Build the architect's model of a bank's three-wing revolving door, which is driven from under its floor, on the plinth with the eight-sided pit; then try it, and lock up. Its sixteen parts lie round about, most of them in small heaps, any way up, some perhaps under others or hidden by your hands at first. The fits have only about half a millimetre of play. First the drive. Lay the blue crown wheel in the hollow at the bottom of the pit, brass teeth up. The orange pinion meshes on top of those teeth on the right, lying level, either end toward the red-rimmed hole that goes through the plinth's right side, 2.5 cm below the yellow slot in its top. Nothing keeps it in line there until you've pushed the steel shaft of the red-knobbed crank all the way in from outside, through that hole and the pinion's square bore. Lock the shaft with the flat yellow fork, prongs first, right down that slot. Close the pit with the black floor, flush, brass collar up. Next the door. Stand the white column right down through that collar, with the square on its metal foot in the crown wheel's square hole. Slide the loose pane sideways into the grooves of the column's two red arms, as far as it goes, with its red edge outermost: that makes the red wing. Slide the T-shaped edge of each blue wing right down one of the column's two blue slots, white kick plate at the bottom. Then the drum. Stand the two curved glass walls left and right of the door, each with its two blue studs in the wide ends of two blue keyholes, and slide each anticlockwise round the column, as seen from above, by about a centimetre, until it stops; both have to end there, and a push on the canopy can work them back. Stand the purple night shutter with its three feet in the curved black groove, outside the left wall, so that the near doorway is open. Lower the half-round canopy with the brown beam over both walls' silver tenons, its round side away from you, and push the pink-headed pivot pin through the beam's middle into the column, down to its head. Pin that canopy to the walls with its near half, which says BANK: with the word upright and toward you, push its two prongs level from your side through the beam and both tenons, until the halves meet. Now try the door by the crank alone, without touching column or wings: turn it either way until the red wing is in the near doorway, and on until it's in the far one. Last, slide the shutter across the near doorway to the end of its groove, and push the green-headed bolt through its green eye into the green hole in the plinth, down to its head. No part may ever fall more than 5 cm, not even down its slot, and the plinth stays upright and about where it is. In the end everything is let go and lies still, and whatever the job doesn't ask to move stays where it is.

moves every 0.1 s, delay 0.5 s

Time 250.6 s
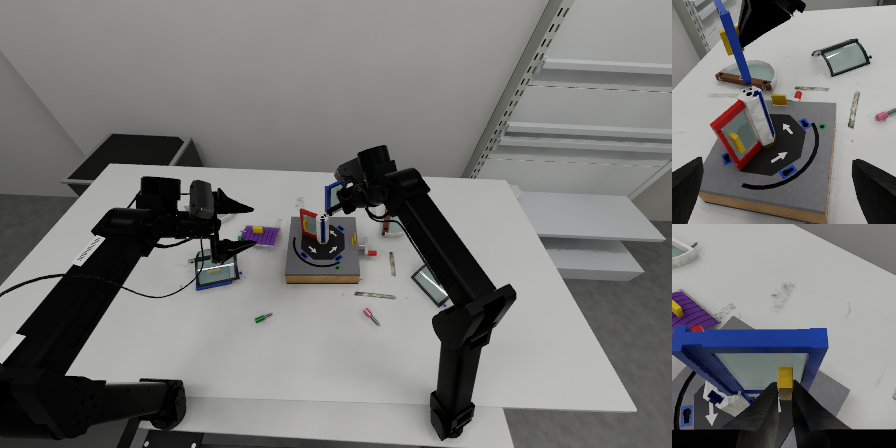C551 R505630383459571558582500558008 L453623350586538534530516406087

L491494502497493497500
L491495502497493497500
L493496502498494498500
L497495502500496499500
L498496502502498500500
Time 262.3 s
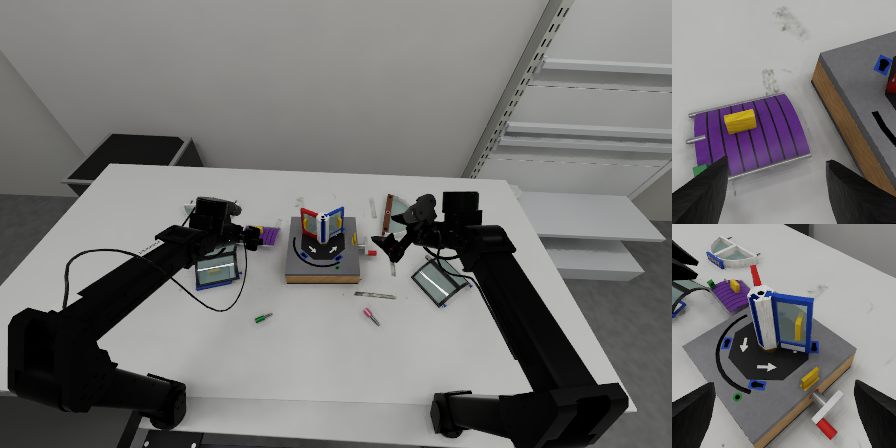C551 R530628355430549553563506577087 L442657372524568569595496470057

R499498497 L497511511501495501500
R499498497 L498508509501496501500
R499498497 L498506508501496501500
R500498498 L498505508501496501500
R500499499 L498505507501497500500
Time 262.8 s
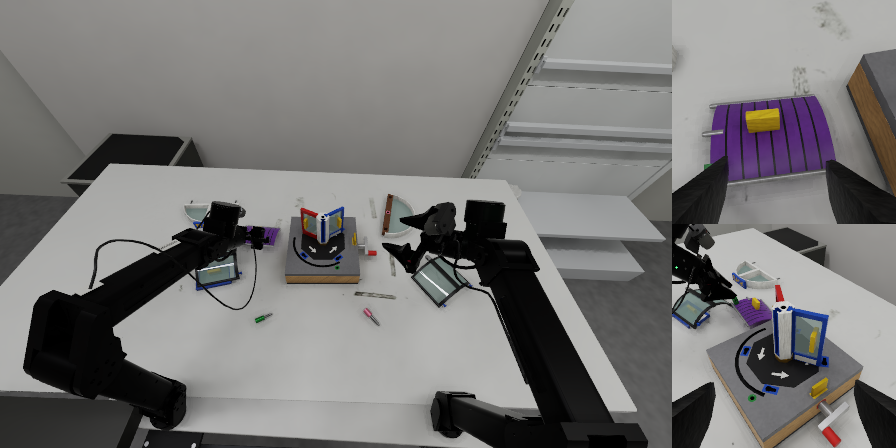C551 R533623350425540552558502582087 L440663376513568572599499483057

L498505507501497500500
L498506507501497501500
L498504505
L499501503
L499499502
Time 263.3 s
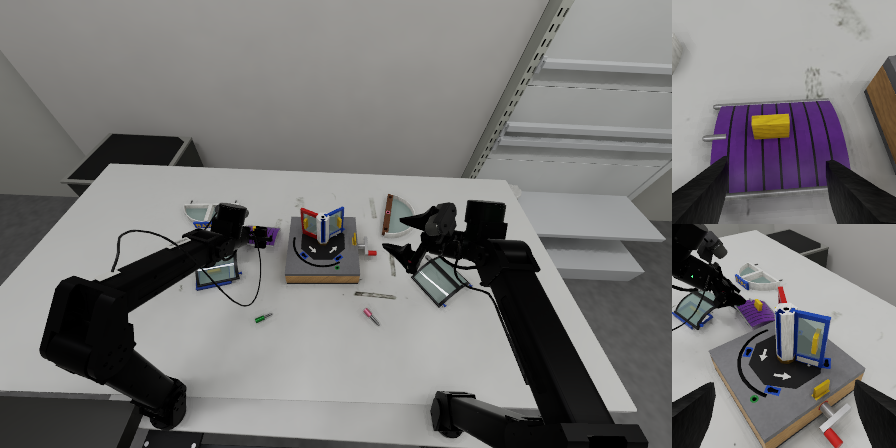C551 R533623349424540551557502582087 L440667379509568573599500488057

hold
hold
hold
hold
hold
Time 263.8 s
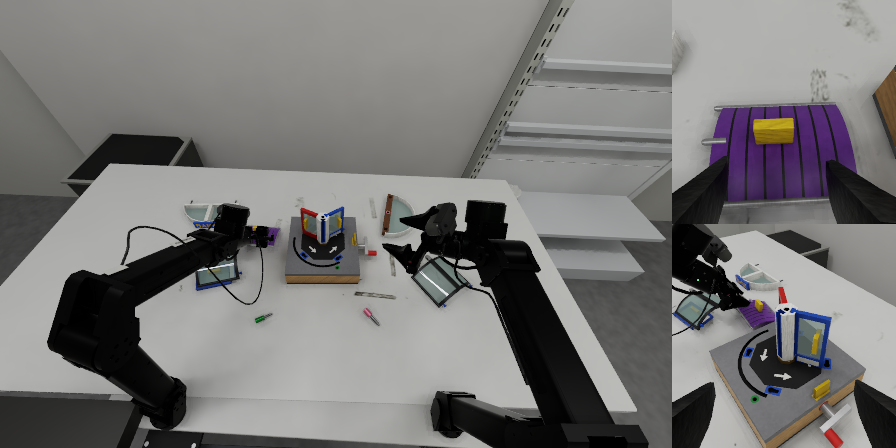C551 R533623349424540551557502582087 L440668381507568573600501490057

L500509510
L501517520
L500518520
L500512516
L501507512
L501507509
L501506506
